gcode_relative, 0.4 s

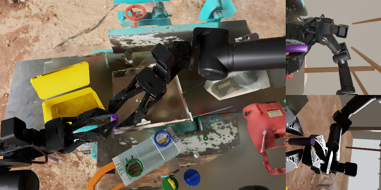R 393 -1 228, -24 94 -25, 96 27 8, 31. L 391 4 252, -22 -96 18, -97 23 -1, 17. Camera 173 34 757, 42 -23 -88, -48 -88 0

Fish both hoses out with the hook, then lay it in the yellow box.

T1 G91 G1 X-0.1 Y-0.1 Z0.4 A-0.3 B0.1 C0.0 S0.0
T2 G91 G1 X0.1 Y0.3 Z0.4 A-0.1 B-0.1 C0.0 S0.0
